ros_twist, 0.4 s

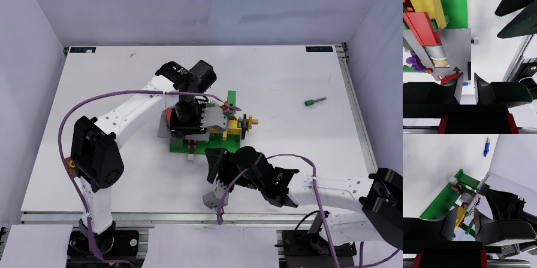R 225 -5 129, 40 76 -50, 11 51 86, 39. L 296 82 155, -1 -10 -100, -99 11 0, 25. Camera -155 3 955, 48 2 -88, 0 -100 -2

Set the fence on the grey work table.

right_twist: {linear: {x: 0.000, y: 0.000, z: 0.000}, angular: {x: 0.00, y: 0.00, z: 0.00}}
right_gripper: {position: 0.040}
left_twist: {linear: {x: 0.037, y: 0.017, z: 0.069}, angular: {x: -0.35, y: -0.14, z: 0.22}}
left_gripper: {position: 0.036}
